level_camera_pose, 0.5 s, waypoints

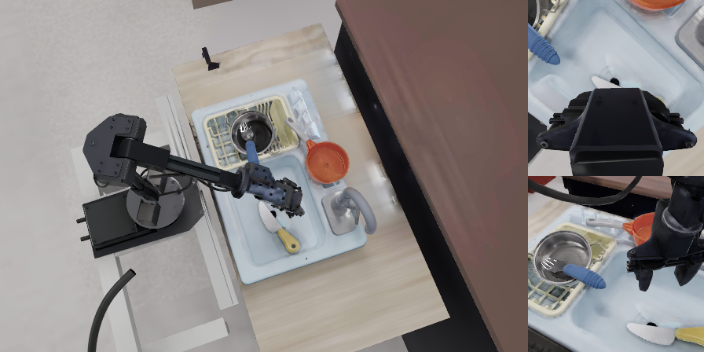R 33 897 205, 2 99 15, 86 6 -51, 41. Camera 1036, 0 96 28, 100 0 0
R508724301502599515586506449041

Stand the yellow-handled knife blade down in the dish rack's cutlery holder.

R511727293495598517600504503041
